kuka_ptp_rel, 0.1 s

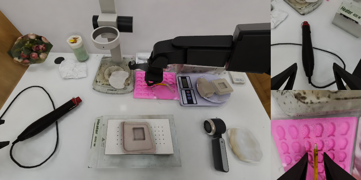R joints -69 24 98 -86 -67 16 65, 528 -44 27, 0 12 -99, 99 -12 -1, 29. L joints 69 -113 -108 116 47 -36 2, 281 392 141, 42 -55 -72, -79 -61 1, 69. Torso joints 80. Base. Camera 218 25 485, 50 0 -87, 0 -100 0

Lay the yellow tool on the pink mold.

R: PTP_REL {A1 0.06, A2 -0.05, A3 0.00, A4 0.12, A5 0.02, A6 0.14, A7 -0.04}
R: GRIP(29.8)
L: GRIP(69.5)
